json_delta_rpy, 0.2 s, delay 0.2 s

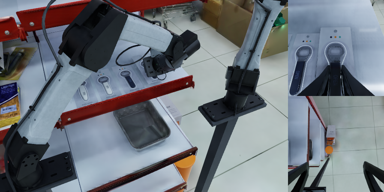R 277 -481 647, 46 0 -89, 0 -100 0, 98. L 257 -136 375, 74 3 -67, 1 -100 -3, 22. Camera -377 169 915, 66 -29 -70, -40 -92 0

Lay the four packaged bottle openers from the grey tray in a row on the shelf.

{"left": {"position": {"x": 0.9, "y": 0.2, "z": -3.8}, "rotation": {"roll": 0.1, "pitch": 0.2, "yaw": 0.0}, "grip": 0.09}}
